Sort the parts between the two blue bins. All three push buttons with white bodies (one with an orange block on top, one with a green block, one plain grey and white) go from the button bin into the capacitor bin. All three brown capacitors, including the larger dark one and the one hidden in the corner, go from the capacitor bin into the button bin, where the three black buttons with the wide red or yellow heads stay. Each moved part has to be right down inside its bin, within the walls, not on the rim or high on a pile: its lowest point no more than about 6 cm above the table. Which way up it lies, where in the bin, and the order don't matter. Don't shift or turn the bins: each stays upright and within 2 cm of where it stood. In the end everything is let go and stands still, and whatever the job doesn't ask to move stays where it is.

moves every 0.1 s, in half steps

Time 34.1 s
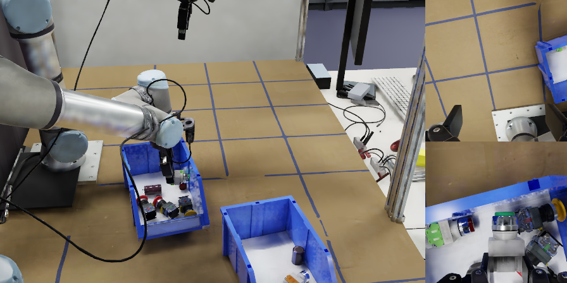C531 R471718554512599500503500400036 L478639634489599502493502400088

R496386500
R498416500
R498444500
R498462500
R500476502
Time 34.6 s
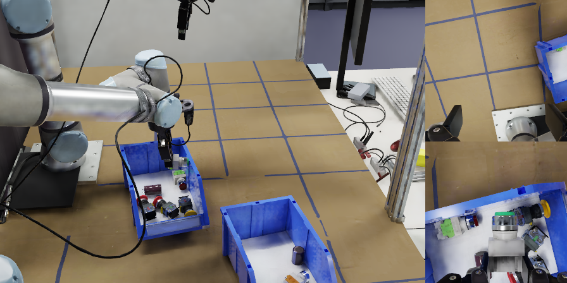C531 R470703554512599500503500400036 L478639634489599502493502400088

R500486502
R500490502
R500492502
R500494502
R500496500
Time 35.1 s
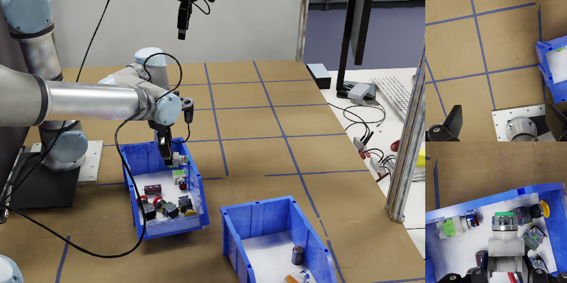C531 R470702554512599500503500400036 L478639634489599502493502400088

hold
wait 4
R509502493
R536502475500496500490
R576500448500494500490
R621500411500490502490
